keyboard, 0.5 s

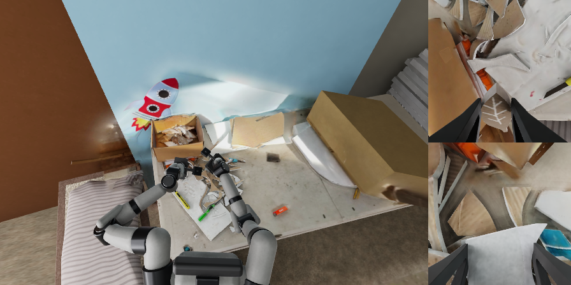R 12 1240 690, -36 84 40, 62 -11 78, 59. L -132 1107 583, 9 90 42, -15 43 -89, 28. Camera 1274, 2 83 56, 100 -3 0

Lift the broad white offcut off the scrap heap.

R> d2 r43 s7 i1 q3 j6 x13 L> a17 r30 w33 i2 q10 l8 x8
